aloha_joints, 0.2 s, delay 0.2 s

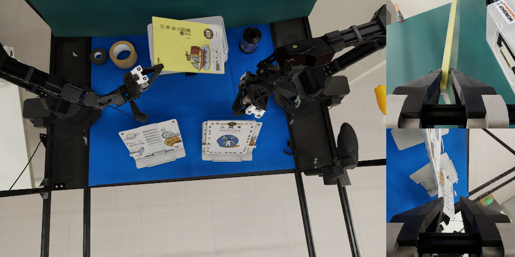R joints 13 -25 28 20 54 -161, -128 -148 271, -39 48 -79, -87 10 49, 19. L joints -21 -17 47 106 54 -15, 20 77 295, 50 -86 -8, 22 22 -95, 7. Camera -318 -2 941, 21 -1 -98, -8 -100 0
[-0.374, -0.301, 0.815, 1.855, 0.949, -0.267, 0.12, 0.226, -0.439, 0.496, 0.351, 0.938, -2.817, 0.31]

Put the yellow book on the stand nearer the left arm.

[-0.580, -0.456, 0.664, 1.432, 0.868, 0.400, 0.00, 0.226, -0.439, 0.496, 0.351, 0.938, -2.817, 0.33]
